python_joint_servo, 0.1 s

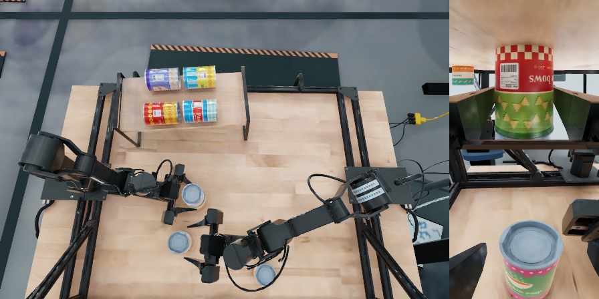R joints 25 126 81 20 26 11, -181 110 107, 5 92 -38, 100 -6 1, 79. L joints -7 100 12 66 0 0, -49 107 47, -13 -91 -38, 99 -14 0, 63. Camera -173 21 899, 33 -1 -95, 1 -100 1
right.servo_j([0.442, 2.207, 1.410, 0.351, 0.456, 0.196])
right.gripper.move(0.079)
left.servo_j([-0.114, 1.738, 0.201, 1.150, 0.001, -0.004])
left.gripper.move(0.063)

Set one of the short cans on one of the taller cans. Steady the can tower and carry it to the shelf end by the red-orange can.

right.servo_j([0.442, 2.227, 1.425, 0.354, 0.453, 0.197])
right.gripper.move(0.080)
left.gripper.move(0.039)
